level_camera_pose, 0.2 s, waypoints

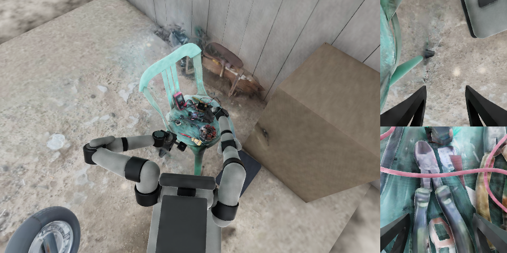R 120 1303 772, -47 86 19, 33 -2 94, 68. L -102 1185 500, 1 100 0, -44 0 -90, 43. Camera 1319, 2 88 47, 100 -2 0
R530826443453586519533498594068 L474796375501600500456500410043

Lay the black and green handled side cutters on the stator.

R530826443453586518533499594028 L474796375501600500456501410043
